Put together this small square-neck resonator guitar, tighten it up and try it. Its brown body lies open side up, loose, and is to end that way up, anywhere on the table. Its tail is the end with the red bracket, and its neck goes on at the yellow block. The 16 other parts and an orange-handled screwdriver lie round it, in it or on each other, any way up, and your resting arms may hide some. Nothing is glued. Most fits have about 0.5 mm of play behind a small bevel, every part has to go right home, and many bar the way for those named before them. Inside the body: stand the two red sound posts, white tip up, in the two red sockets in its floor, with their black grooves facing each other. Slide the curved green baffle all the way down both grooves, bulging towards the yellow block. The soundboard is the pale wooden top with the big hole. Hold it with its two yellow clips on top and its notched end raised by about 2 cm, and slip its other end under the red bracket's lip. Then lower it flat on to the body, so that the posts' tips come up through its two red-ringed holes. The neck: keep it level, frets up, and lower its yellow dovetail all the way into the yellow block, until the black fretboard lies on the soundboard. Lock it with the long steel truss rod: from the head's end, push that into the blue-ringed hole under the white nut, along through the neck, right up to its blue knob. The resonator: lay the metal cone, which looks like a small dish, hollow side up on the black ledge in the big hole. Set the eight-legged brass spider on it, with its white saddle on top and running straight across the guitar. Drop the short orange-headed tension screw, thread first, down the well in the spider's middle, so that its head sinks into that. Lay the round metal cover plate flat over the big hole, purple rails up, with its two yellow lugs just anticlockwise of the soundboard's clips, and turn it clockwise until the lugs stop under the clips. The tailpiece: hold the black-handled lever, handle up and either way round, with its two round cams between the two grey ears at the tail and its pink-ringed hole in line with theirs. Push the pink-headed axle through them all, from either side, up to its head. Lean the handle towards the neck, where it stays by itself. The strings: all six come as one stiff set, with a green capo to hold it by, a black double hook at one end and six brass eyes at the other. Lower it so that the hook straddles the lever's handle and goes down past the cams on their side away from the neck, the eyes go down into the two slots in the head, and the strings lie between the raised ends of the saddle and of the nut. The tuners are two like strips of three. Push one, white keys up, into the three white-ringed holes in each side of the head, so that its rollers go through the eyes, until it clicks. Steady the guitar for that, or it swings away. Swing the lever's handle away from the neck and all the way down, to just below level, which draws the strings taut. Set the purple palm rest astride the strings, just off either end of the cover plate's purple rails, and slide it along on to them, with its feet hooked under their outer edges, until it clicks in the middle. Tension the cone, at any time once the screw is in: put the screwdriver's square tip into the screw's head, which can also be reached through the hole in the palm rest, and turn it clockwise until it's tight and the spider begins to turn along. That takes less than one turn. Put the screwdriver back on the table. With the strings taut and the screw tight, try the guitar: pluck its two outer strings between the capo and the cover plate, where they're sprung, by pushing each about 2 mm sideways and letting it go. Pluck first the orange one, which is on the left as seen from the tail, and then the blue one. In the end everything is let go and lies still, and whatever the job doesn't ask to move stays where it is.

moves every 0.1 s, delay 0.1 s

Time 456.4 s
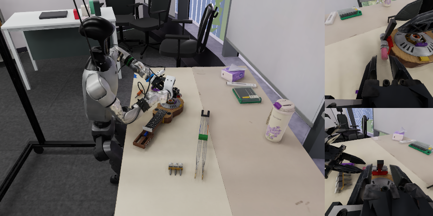C536 R516669522543528586589498455041e461664458 L508680538579547461454503411028e435635571

R495497483493485493500 L510470526502487491500
R498497485493484492500 L516472530503486491500
R500499489494488494500 L515479524503489492500
R501501485493489495500 L515481527504488493500
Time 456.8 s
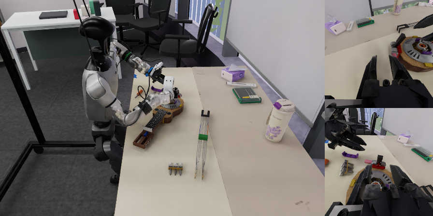C536 R515668517530533589595487473042e464662451 L512670546588539474467510406028e433629572

R502500480491489494500 L516480531506487492500
R504500480492490494500 L514482528505488493500
R504500478492490494500 L514480529505488492500
R506499474490490493500 L514477532506486492500
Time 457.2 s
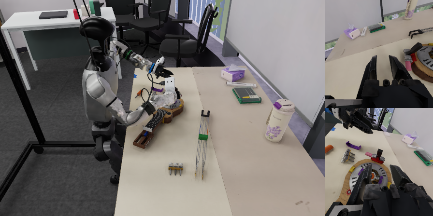C536 R515668512520540589597479488042e467658446 L516664554593533487480517403028e433627572

R507499475491492493500 L512479530505488493500
R507498473490493493500 L512478531505487493500
R508498469488493492500 L512478534505486493500
R509498470488494493500 L511480530505487493500
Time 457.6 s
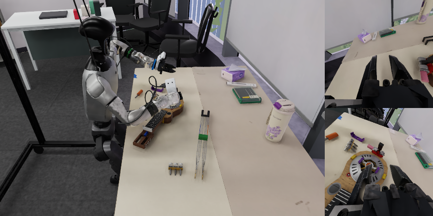C536 R516668503514550585595470502042e470653442 L521656564597524502496524403028e434627572

R509497470488494493500 L514481530505487493500
R510497466487494492500 L518479531505486492500
R510497467488496493500 L516483528505487494500
R510497465487496492500 L507495519504492499500
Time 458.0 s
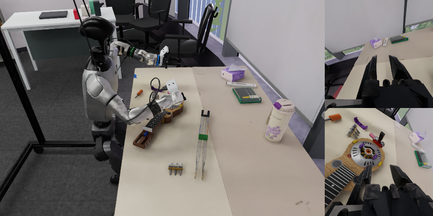C536 R519667493511561578592464515042e472648438 L527648572598514517512528405028e437628571

R512495461484496491500 L500501511503496501500
R511495467488498492500 L499501506
R510496467487498493500 L499500505
R511495462485498492500 L500500505
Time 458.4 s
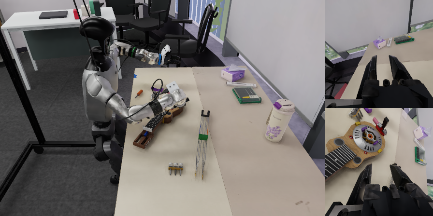C536 R521666484512571569588460526042e473643434 L527649574597515519514529405028e438629571

R511495467487499493500 L500500505
R510496467487499492500 L500500504
R511496463484498491500
R513494455480498489500e499477487
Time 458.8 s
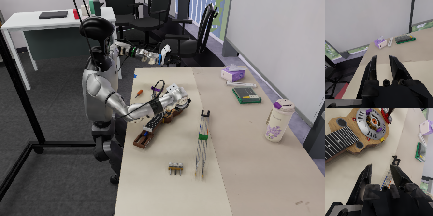C536 R524666473517582555582457537042e473638432 L527649575597515520515530406028e438629571

R513494455479498490500e499477488
R511497457479498491500
R511498461480497491500
R511498460480496490500
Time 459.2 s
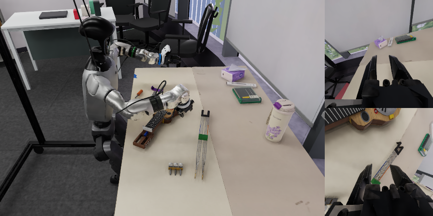C536 R527665460524591535575460552042e473632429 L527649575597515521515530406028e438629571

R512497462480496490500
R511498465479495490500
R511499468479494490500
R511500471480493491500
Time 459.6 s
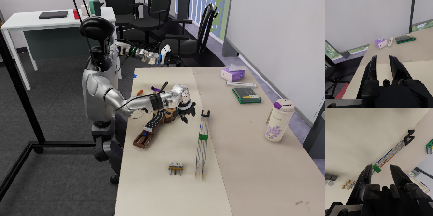C536 R530666450532594515565467568042e474629428 L527649575597514521515530406028e438629571

R511500473481492492500
R511502477481491493500
R510503481481489493500
R509505486482488494500
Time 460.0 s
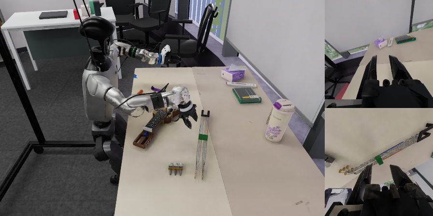C536 R533667444539592499552479583042e474628429 L527649575597515521515530406028e438629571

R509505489483487495500
R508506493485486496500
R507506493486488497500
R505505494489491497500
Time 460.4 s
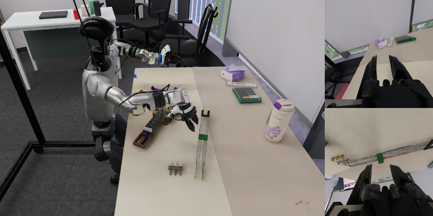C536 R535671443544589490535494593042e476627431 L527649575597515521515530406028e438629571

R505503496492492498500
R504502497493493498500
R504503497493492498500
R504502496493493498500
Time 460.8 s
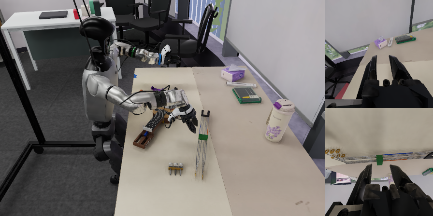C536 R536673444546588487524502597042e476627432 L527649575597515521515530406028e438629571

R504500496495496498500
R503497496
R503495495
R503495495
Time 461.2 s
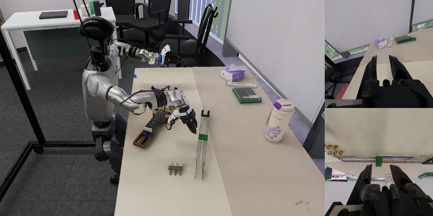C536 R536675445547587486518506598042e477627433 L527649575597514521515530406028e438629571

R503495494501503499500
R503495494501503499500
R503495495
R502496498
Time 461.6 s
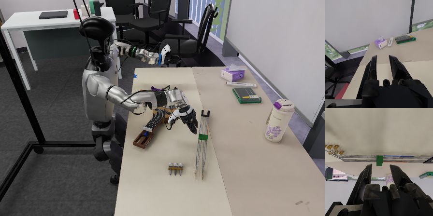C536 R536674444547587485520506598042e477627433 L527649575597514521515530406028e438629571

R501498498
hold
hold
hold
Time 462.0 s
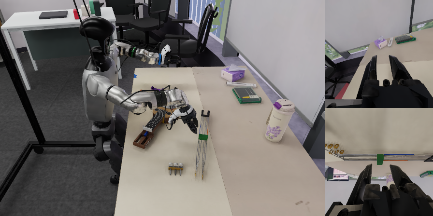C536 R536673443547587485520506598042e477627433 L527649575597514521515530406028e438629571

hold
R504507499
R507513498
R508515497
R507513496
R506511497
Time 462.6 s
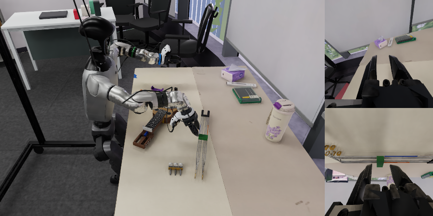C536 R539677443547587486521505598042e478628436 L527649575597514521515530406028e438629571

R505510497
R505509497
R503506498
R503506498
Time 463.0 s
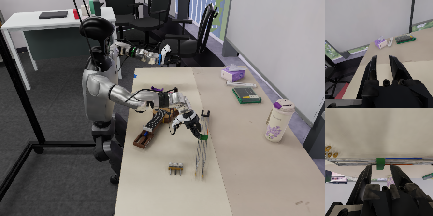C536 R540680442547587486521505598042e479629439 L527649575597514521515530406028e438629571

R503506498
R504508497
R503505497
R501503498
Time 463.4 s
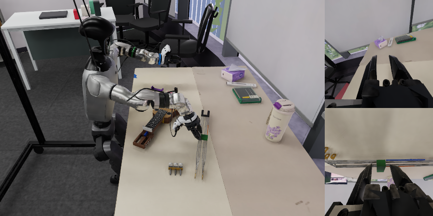C536 R541682442547587487520504598042e480629440 L527649575597514521515530406028e438629571

R500501498
hold
hold
hold
